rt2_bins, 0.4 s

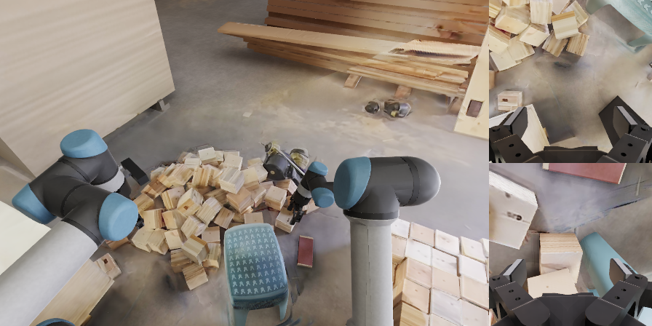R 580 -183 205, -17 33 -93, -98 6 20, 85. L 355 364 601, 3 -2 -100, -73 -69 -1, 85. Camera -71 42 1226, 71 -2 -71, -5 -100 -2

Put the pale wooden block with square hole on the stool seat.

0 128 128 128 128 128 128 0 182 96 59 131 128 62 0
